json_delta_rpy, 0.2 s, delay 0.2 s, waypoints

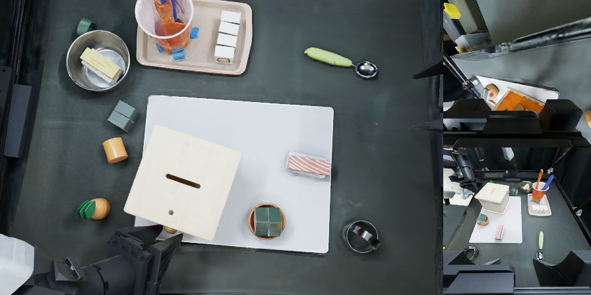R 39 -273 178, 0 76 -65, 100 1 0, 74. L -188 96 74, 17 -53 -83, 24 84 -49, 42. Camera -118 4 705, 13 2 -99, 7 -100 -1

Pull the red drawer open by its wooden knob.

{"right": {"position": {"x": 0.1, "y": 0.2, "z": -0.4}, "rotation": {"roll": 0.2, "pitch": -0.4, "yaw": -0.1}}, "left": {"position": {"x": 1.8, "y": -0.7, "z": -11.0}, "rotation": {"roll": 1.0, "pitch": 1.1, "yaw": 0.4}, "grip": 0.59}}
